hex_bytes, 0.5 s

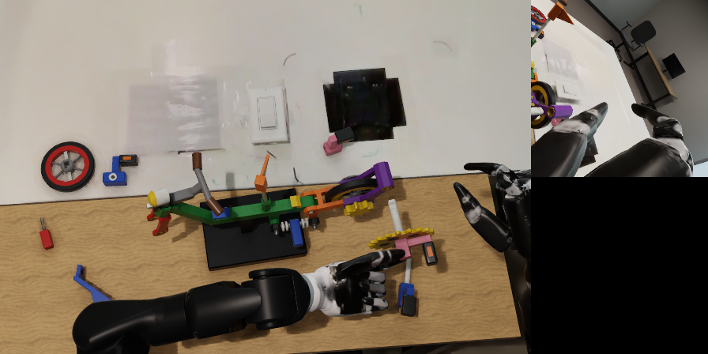R 252 793 301, -76 15 64, 29 -79 54, 23, tips 15 89 169, 14 129 188, 6 91 124, -8 97 116, -31 110 118. L 199 938 235, 89 -33 31, 33 94 6, 19, tips -12 99 162, -12 143 169, -3 110 116, 11 112 111, 35 114 109. Camera 1118, 0 94 35, 100 0 0

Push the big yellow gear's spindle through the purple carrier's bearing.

800800800800800800B378008008008008008008008008008008008008008008007E081581E6CB7AC7EBFFF800800800800800800800800800800800800800800800
